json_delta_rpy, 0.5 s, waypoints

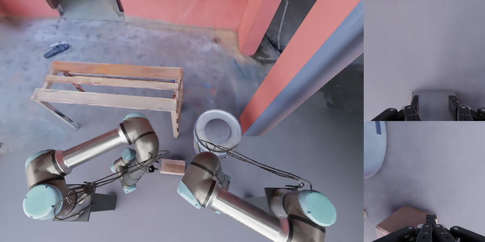R 178 -56 58, 51 27 -81, -86 11 -50, 0. L 256 183 53, -4 -46 -89, 100 -8 -1, 48. Camera 2 -10 1339, 44 1 -90, 2 -100 0

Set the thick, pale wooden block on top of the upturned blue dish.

{"right": {"position": {"x": 50.2, "y": -1.7, "z": 0.4}, "rotation": {"roll": -3.9, "pitch": -4.1, "yaw": 0.5}}, "left": {"position": {"x": 2.5, "y": -9.8, "z": -0.3}, "rotation": {"roll": -0.1, "pitch": -0.3, "yaw": 0.0}, "grip": 0.56}}
